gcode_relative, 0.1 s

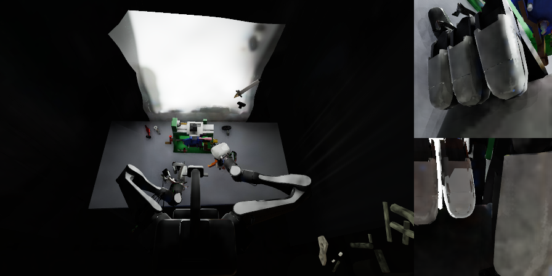R 339 -108 167, -5 52 -85, -97 -24 -9, 14, tips 40 94 67, 43 53 72, 26 76 4, 40 74 -8, 53 73 -26. L 350 181 34, 38 59 -71, 79 -61 -9, 88, tips 30 -132 73, 32 -18 78, 20 -73 12, 33 -72 -2, 47 -71 -16. Camera -172 -18 1301, 51 -3 -86, -1 -100 2

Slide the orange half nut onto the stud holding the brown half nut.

T1 G91 G1 X1.9 Y2.2 Z1.8 A3.3 B2.3 C-1.4 S0.0
T2 G91 G1 X0.0 Y0.0 Z0.0 A0.0 B0.0 C0.0 S94.0
